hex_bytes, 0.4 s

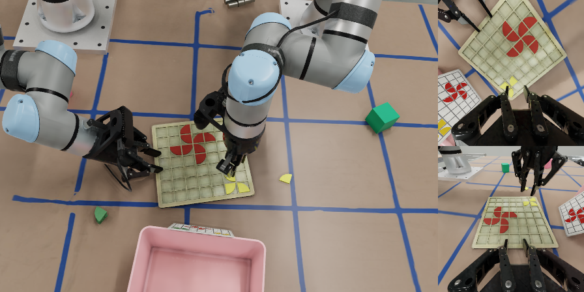R -91 798 411, 70 70 11, 15 0 -99, 40. L 89 760 389, 0 100 0, 56 0 83, 39. Camera 817, 6 87 50, 100 -7 0

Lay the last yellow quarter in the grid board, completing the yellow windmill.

8008008008008008008EC5659128B48018042AB905
